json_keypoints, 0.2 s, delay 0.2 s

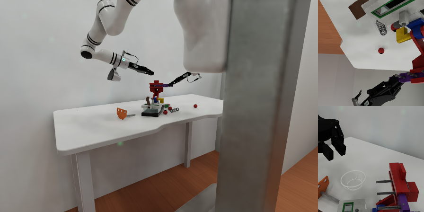R 324 -70 160, 62 58 -53, 64 -76 -8, 17. L 327 69 230, -15 -93 -34, 99 -13 -9, 16. Camera -428 576 273, 78 -58 -24, -60 -80 0
{"right": {"points": [250.4, -139.3, 224.0, 312.7, -55.9, 161.6, 336.2, -83.7, 158.6]}, "left": {"points": [345.4, 180.8, 270.8, 345.1, 67.1, 228.4, 309.8, 71.7, 231.5]}}

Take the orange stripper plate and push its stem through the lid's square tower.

{"right": {"points": [258.9, -131.9, 224.0, 325.7, -53.8, 161.0, 340.0, -70.8, 159.1]}, "left": {"points": [345.3, 180.8, 270.7, 344.7, 67.2, 228.4, 310.1, 71.6, 231.4]}}
